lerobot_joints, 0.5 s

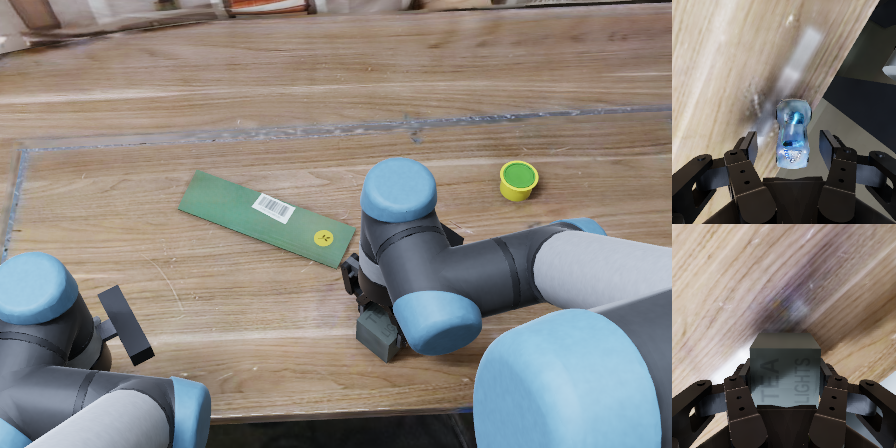R joints -168 -79 129 -140 -90 57, 397 -31 42, 0 0 -100, -71 -70 0, 51. L joints -190 -95 149 -144 -90 52, 315 329 33, 1 0 -100, -88 -47 0, 56. Camera -104 66 1009, 56 -4 -82, -7 -100 0
{"right_j1.pos": -168.0, "right_j2.pos": -79.0, "right_j3.pos": 128.9, "right_j4.pos": -139.8, "right_j5.pos": -89.9, "right_j6.pos": 57.0, "right_grip.pos": 60, "left_j1.pos": -190.3, "left_j2.pos": -94.8, "left_j3.pos": 148.9, "left_j4.pos": -144.3, "left_j5.pos": -89.9, "left_j6.pos": 51.7, "left_grip.pos": 66}

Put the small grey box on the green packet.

{"right_j1.pos": -163.8, "right_j2.pos": -71.8, "right_j3.pos": 110.2, "right_j4.pos": -128.4, "right_j5.pos": -89.9, "right_j6.pos": 53.0, "right_grip.pos": 13, "left_j1.pos": -190.7, "left_j2.pos": -93.2, "left_j3.pos": 149.5, "left_j4.pos": -146.1, "left_j5.pos": -90.0, "left_j6.pos": 51.4, "left_grip.pos": 66}
